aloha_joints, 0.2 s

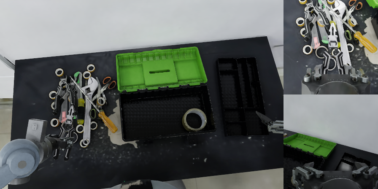R joints -129 51 108 123 51 -34 -50, 302 -440 285, 74 33 -59, 40 -92 -1, 103. L joints 142 -2 -90 -141 -123 40 -51, 290 255 114, 28 -10 -95, -25 -97 3, 57. Camera 145 -18 1014, 30 -3 -95, -11 -99 0
[2.482, -0.028, -1.572, -2.460, -2.142, 0.706, -0.886, 0.55, -2.255, 0.884, 1.889, 2.149, 0.892, -0.599, -0.880, 1.00]

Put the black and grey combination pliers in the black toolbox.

[2.352, 0.097, -1.457, -2.453, -2.139, 0.725, -0.835, 0.15, -2.255, 0.884, 1.889, 2.149, 0.892, -0.599, -0.880, 1.00]
